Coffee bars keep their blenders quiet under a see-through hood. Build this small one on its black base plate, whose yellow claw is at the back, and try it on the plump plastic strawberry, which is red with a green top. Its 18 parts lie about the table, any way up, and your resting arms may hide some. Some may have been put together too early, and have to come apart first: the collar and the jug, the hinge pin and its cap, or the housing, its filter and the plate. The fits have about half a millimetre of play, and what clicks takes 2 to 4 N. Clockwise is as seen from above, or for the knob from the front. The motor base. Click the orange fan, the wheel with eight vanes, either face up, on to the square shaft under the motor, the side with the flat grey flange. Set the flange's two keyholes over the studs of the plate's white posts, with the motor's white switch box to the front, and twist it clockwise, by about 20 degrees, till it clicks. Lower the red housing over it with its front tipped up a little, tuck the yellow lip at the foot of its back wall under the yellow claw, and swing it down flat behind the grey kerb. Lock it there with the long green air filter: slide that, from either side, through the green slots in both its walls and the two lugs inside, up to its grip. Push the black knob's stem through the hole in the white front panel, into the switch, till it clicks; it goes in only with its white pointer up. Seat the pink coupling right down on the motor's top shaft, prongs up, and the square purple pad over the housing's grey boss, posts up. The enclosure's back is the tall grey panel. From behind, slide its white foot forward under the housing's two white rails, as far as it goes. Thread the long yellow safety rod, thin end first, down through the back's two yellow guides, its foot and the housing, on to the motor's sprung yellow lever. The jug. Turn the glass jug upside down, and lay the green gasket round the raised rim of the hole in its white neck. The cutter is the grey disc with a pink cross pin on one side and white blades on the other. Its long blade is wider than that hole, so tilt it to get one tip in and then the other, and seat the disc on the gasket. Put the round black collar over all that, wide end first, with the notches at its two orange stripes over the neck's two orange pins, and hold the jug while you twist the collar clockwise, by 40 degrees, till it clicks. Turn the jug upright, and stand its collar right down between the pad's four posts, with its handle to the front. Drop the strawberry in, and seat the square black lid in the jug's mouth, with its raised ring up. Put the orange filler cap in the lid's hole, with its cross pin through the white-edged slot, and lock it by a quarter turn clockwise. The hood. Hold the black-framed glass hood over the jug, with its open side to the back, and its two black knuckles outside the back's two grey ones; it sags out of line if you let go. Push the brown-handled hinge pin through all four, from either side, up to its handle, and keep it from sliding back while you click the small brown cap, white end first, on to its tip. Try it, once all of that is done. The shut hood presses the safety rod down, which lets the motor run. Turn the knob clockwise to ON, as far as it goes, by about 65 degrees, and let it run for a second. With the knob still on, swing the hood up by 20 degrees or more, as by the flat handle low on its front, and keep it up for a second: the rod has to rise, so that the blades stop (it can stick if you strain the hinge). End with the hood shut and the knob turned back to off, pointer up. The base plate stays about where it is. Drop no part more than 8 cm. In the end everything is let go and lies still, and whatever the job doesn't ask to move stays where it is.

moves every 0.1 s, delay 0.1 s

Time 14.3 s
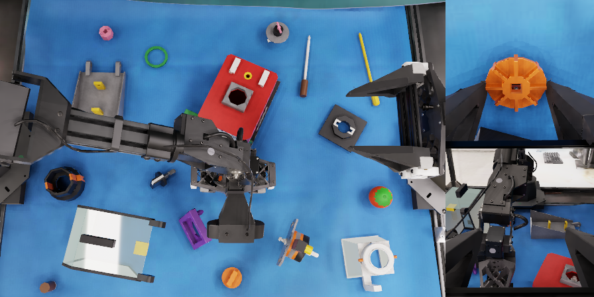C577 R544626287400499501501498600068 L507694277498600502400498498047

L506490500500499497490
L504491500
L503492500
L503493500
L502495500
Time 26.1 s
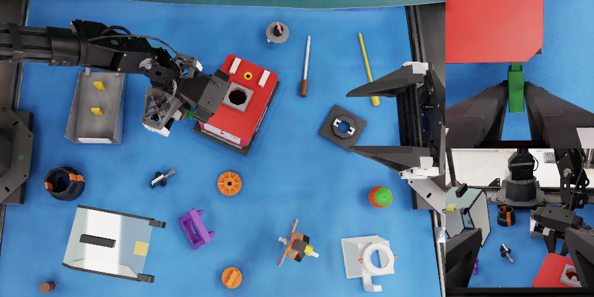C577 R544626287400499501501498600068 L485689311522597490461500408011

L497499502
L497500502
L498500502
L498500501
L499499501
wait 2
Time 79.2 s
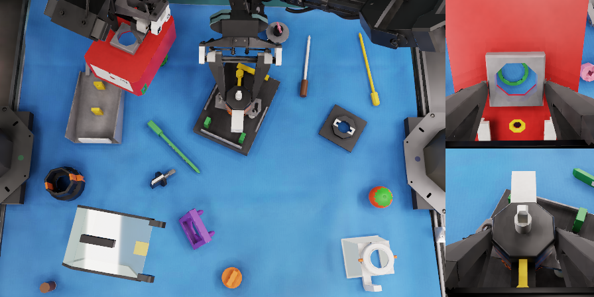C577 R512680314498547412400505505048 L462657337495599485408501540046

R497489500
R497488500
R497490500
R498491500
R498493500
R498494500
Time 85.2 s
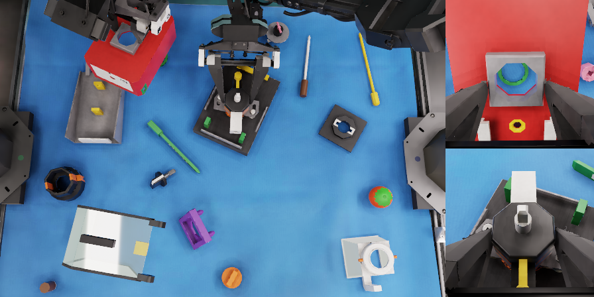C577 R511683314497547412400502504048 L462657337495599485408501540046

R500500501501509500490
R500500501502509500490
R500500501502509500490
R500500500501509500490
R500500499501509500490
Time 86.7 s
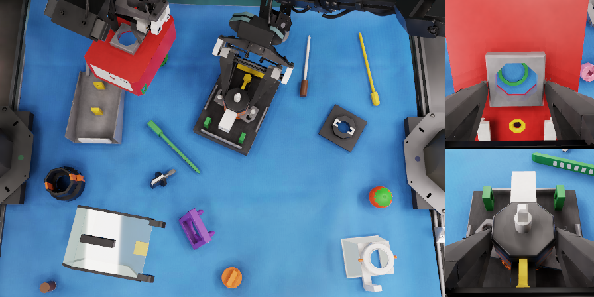C577 R511683314463547420410502543048 L462657337495599485408501540046

R500500500500500500490
R500500500500500500490
hold
hold
R500500500500500500514
R500500500500500500512
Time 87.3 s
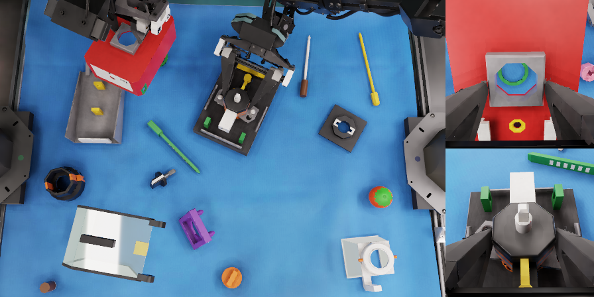C577 R511684314461547421411501545048 L462657337495599485408501540046

R500501500500500499510
hold
hold
hold
hold
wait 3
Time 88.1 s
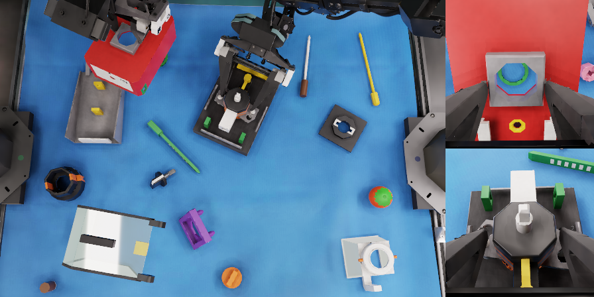C577 R511684314461548421411502545058 L462657337495599485408501540046

hold
R505492511
R511485523
R512482528
R502473527503507506500
R492464521505511510500
R481459508506515513500
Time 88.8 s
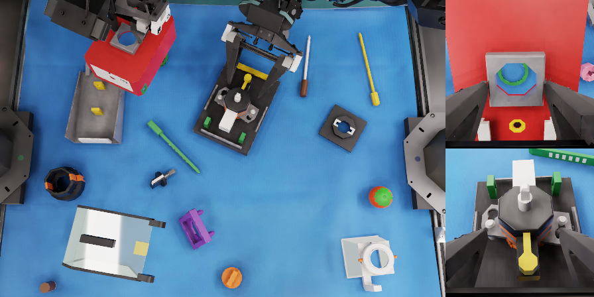C577 R514679321459547422412501547059 L462657337495599485408501540046

R476460497506517513500
R476462493506519513500
R477462490506518513500
R481462492505519512500
R485463495504521510500
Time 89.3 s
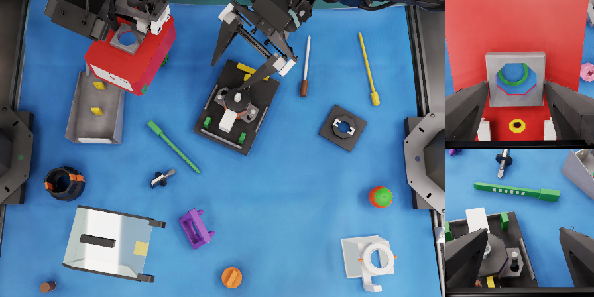C577 R504665320433544440428483568059 L462657337495599485408501540046

R490465498503522509500
R494466499503521508500
R500470500502522507500
R504473502501522506500
R510477503501523504500
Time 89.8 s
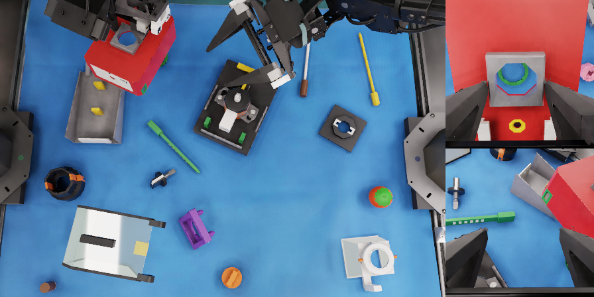C577 R501652318413537467456473586059 L462657337495599485408501540046

R514480504500523503500
R520485504499522501500
R524490505498522500500
R526495505497520499500 L514496500500499500490
R526500504497518498500 L528492499
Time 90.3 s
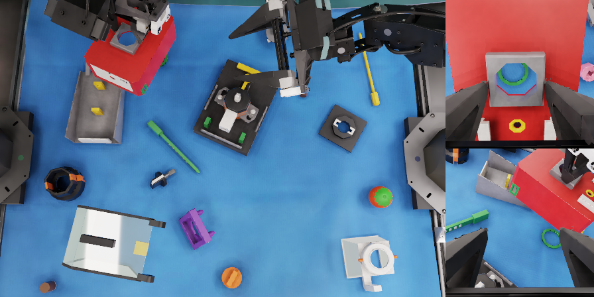C577 R508646320406535497487473596059 L462657337495599485408501539046

R525502503497515498500 L537489498499499499490
R526505502497514497500 L540488494
R528506502497514496500 L541488492
R527507502497514495500 L540488491499500499490
R527505501498514495500 L540488488
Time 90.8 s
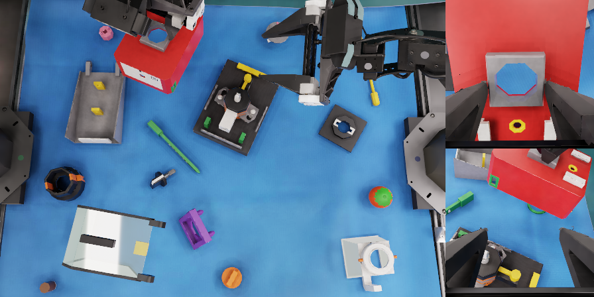C577 R520646320409539517509478597059 L477653336495599484407501538046

R528503499498514494500 L540489486499500500490
R527501499498513494500 L539489485
R526500495498511492500 L538490481498501499490
R527499493497510491500 L537490478
R525499489496509491500 L535491478
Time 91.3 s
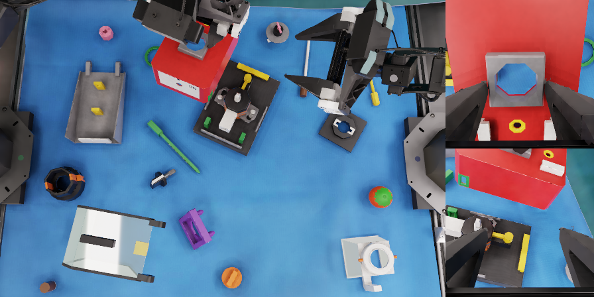C577 R532645319418546534527479594059 L494651330494598482407501537046

R527500483494506490500 L534493474499501500490
R528501477494503487500 L533493471
R525500478494501488500 L528493473499502499490
R523500475493499489500 L520494478
R523498474493497489500 L515494482
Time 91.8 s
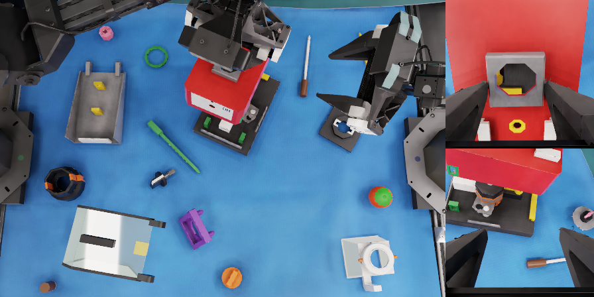C577 R544645310429562534531483594059 L507650320493598481407500538046

R522498473493495489500 L512494485500501499490
R522498472493493489500 L507493489
R523498470492492489500 L504492493
R520497473493492491500 L502492496
R518497475494492492500 L501493497
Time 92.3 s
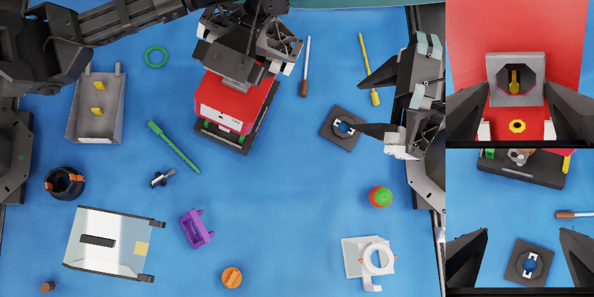C577 R556646297438576520520491598059 L511650316492598481408500539046

R517497478495492492500 L501493498
R514497481496492493500 L501493497
R511497485497493494500 L501493498
R506498490499495496500 L501494498
R505497493499496497500 L500495499
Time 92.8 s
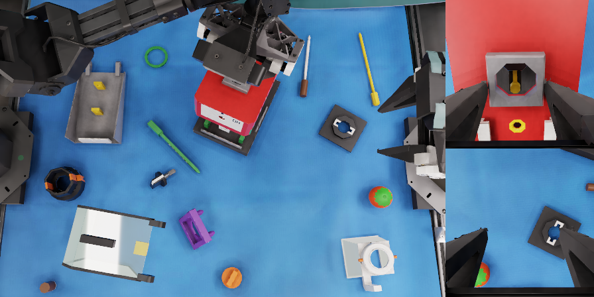C577 R564646288445583507509498600059 L511650316492598481408500539046

R504497493499496498500 L500496499
R503497494499497498500 L499497500
R502497494500496497500 L500496500
R502497495500496497500 L500496500
R502497495500496498500 L500497500
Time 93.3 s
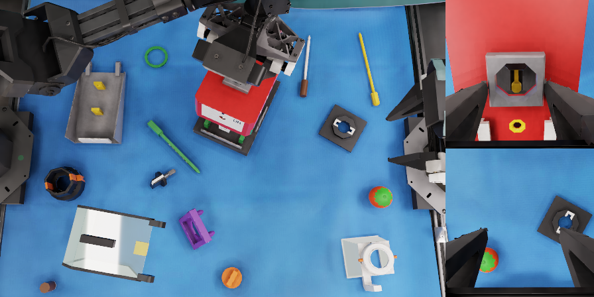C577 R568646285447585502505501600059 L511650316493598481408501539046

R502497496500497498500
R500497497
R498497499
R496496500
R496497501
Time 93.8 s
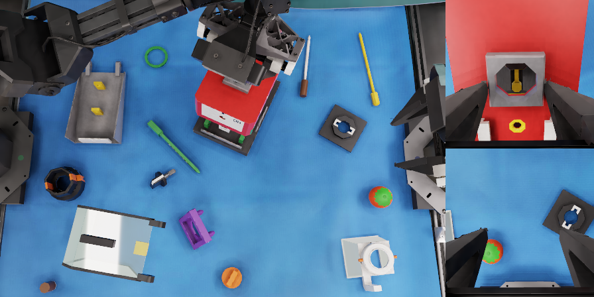C577 R569645284449586499502502600059 L511649316493598481408501539046

R496497501
R496499501
R498500501
hold
hold
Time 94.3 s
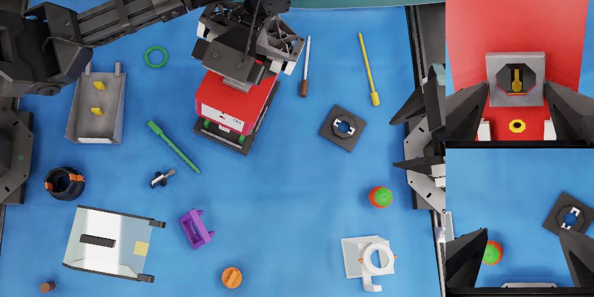C577 R569645284449586499502502600059 L511649316493598481408501539046

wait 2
L500504500
L500507500
L500510499
L499511499
L499510499
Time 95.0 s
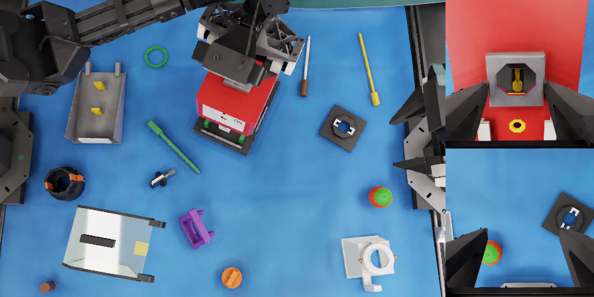C577 R569645284449586500502502600059 L511650316494598481408502538046

L499509499
L499510499
L499512499
L499512499
L499512499
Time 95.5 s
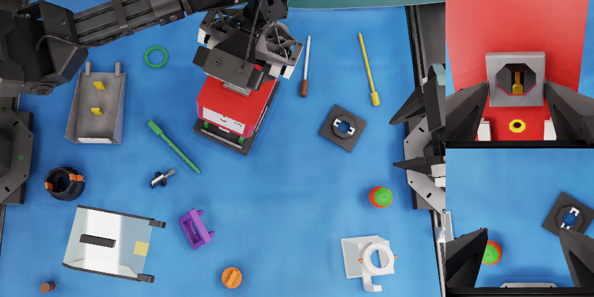C577 R569645284449586500502501600059 L511653316494598481407502538046

L499511499
L499511499
L498511499
L498511499
L499511499
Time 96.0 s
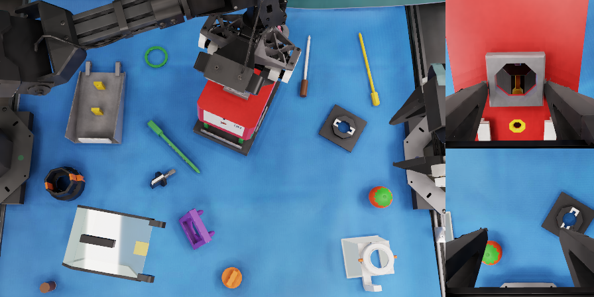C577 R568645284449586500502501600059 L511657316494598481407502538046

L499512499
L499512499
L498512499
L498511499
L498511498
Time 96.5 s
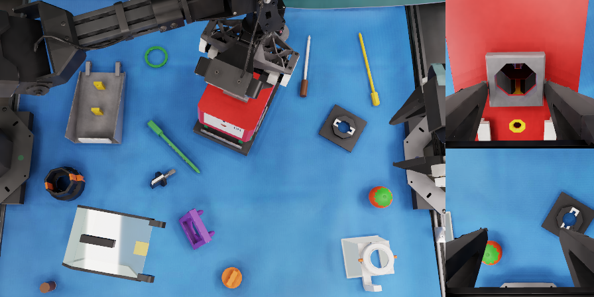C577 R568645284449586500502501600059 L511661316494598481407502538046

L498511499
L499512499
L498512499
L498512499
L498512499
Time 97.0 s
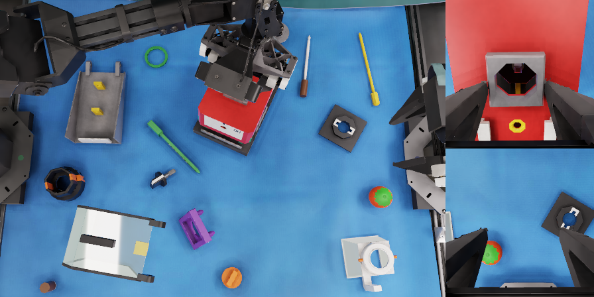C577 R568645284449586500502501600059 L511664316494598481407502538046

L498512498
L499512499
L498512499
L498511499
L498509499
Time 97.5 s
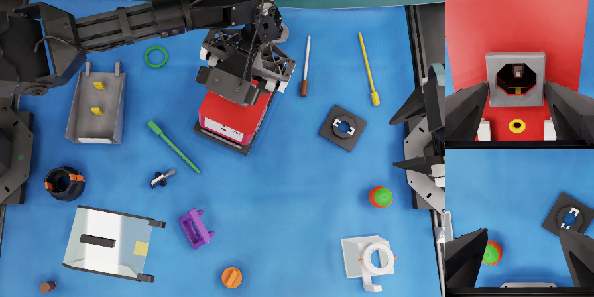C577 R568645284449586500502501600059 L511667316494598481407502538046

L498506499
L498506499
L497506498
L498505499
L499503499
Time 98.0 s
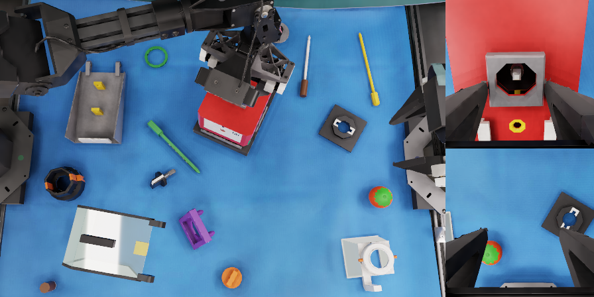C577 R568645284449586500502501600059 L511668315494598481408501539046

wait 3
L500502500
L500504500
L500504500
L500505500
L500504500
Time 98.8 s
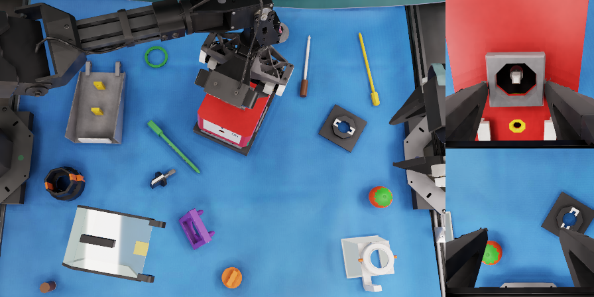C577 R568645284449586500502501600059 L511670315493598481408501539046

hold
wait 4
L500503500
L500503500
L500504499
L500504500
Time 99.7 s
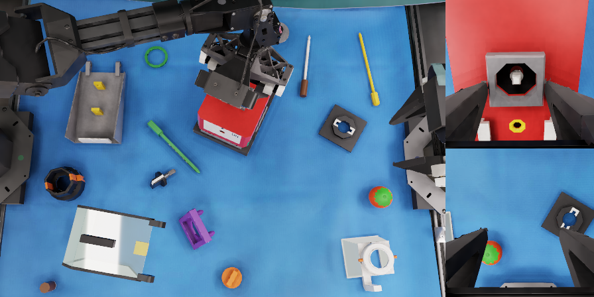C577 R568645284449586500502501600059 L511670315494598481408502539046

L499505500
L500505500
L500504500
L500503500
L499503500
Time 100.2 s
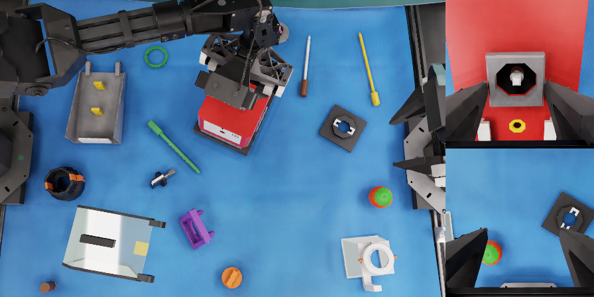C577 R568645284449586500502501600059 L511671315494598481408502539046

L499503500
L499503500
L500502500
L500502500
L500502500
hold
L501502502
L502503505
L502504507
L502503507
L500500500
L500500500500500500490
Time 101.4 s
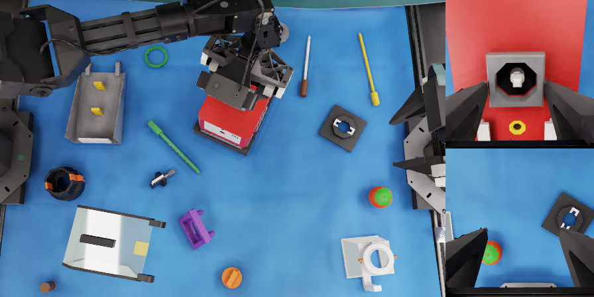C577 R568645284449586500502501600059 L511672315493598481408501540046

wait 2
L500501504
L501501507499499500490
L501501507
L501501507498499501490
L501501507
L501500508498498500490
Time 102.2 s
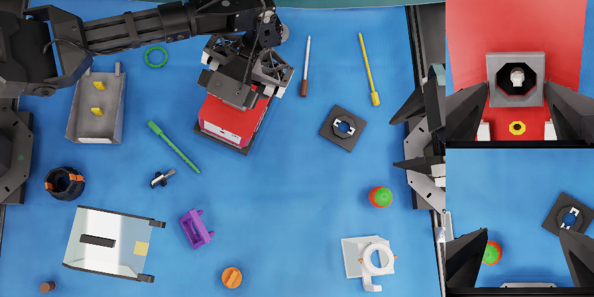C577 R568645284449586500502501600059 L511672316492598480409501540046

L501500508
L502499510
L502500510
L502498508499499500490
L502498507
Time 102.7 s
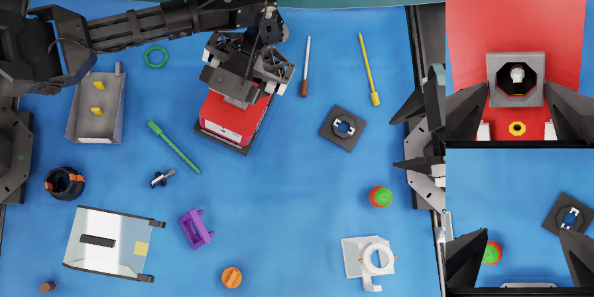C577 R568645284449586500502501600059 L512672316491597478408501540046

L502498506
L502499507
L501499507
L501499507
L501499507
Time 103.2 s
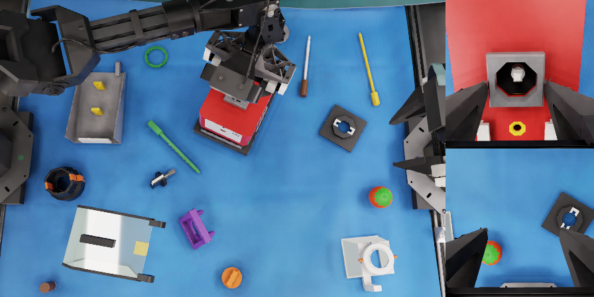C577 R568645284449586500502501600059 L512672316490597477408500540046

L501499506
L501499506
L501499506
L500498503502500499490
L499497500
L499497499
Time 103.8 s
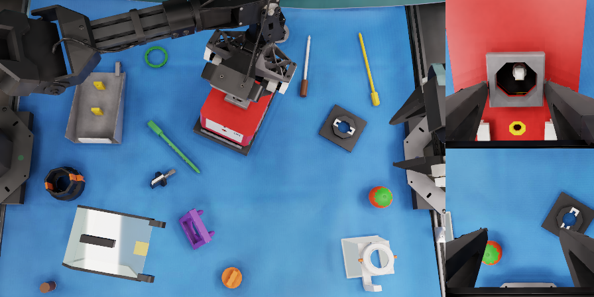C577 R568645284449586500502501600059 L512672316491597477408501540046

L498498499503501498490
L498498498503501498490
L498499499503501499490
L498499498503501499490
L497499497503501499490
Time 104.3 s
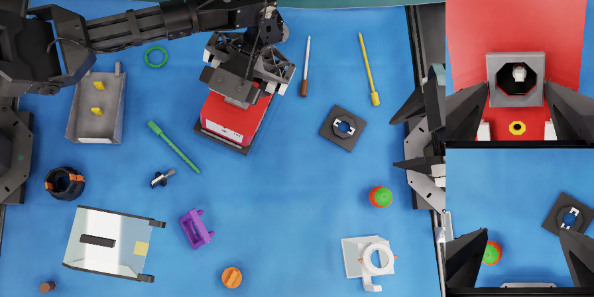C577 R568645284449586500502501600059 L512672316493597478408502540046

L497500496503501499490
L497500497503501500490
L497500496503501500490
L497501495503501500490
L496501495504501500490
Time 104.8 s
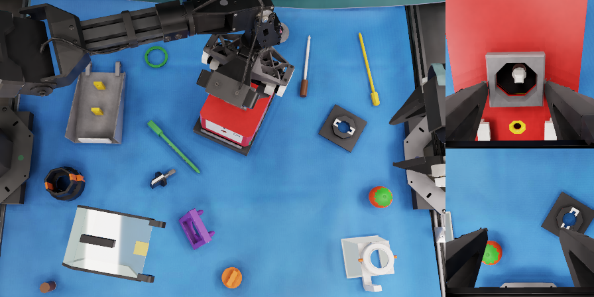C577 R568645284449586500502501600059 L512672316495598481408502540046

L497501494503501500490
L496502494503501500490
L496504496502500501490
L496507497502500501490
L497506497
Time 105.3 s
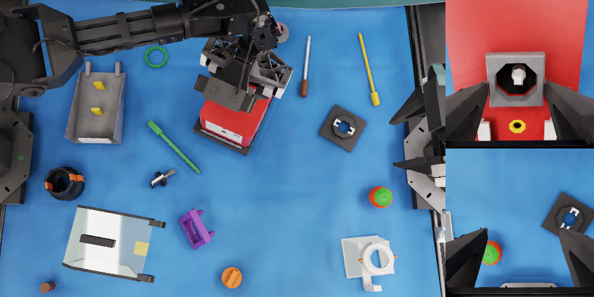C577 R568645284449586500502501600059 L512672316497599484408503540046

L497506497
L497506496
L497505497
L497505497
L497505497
L497505497
L497505497
L497506498503500501490
L497506499505500500490
L496507498504500501490
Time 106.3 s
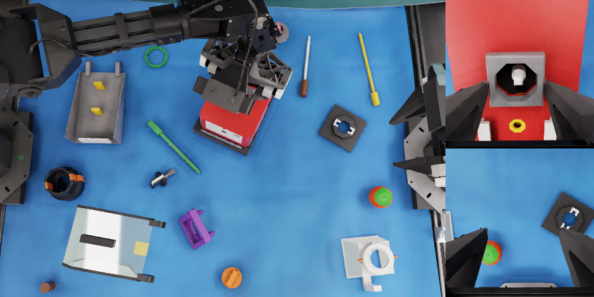C577 R568645284449586500502501600059 L512672316498599486408503540046

L496506498503500501490
L497506498
L497506498
L496507498
L497506498
